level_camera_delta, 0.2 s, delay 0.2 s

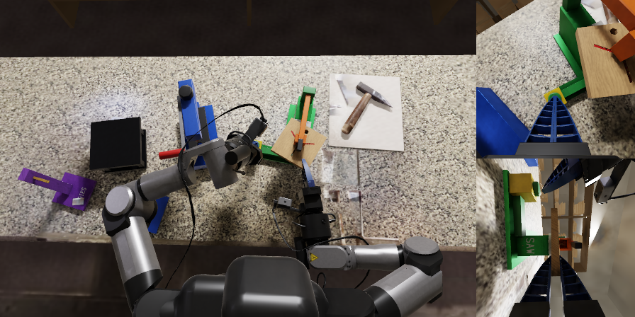R 171 976 269, -13 0 99, 0 -100 0, 14. L 12 993 342, 35 82 45, 79 0 -61, 0. Camera 1083, -4 96 28, 100 4 0

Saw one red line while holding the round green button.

R500500500500500500513 L500500500
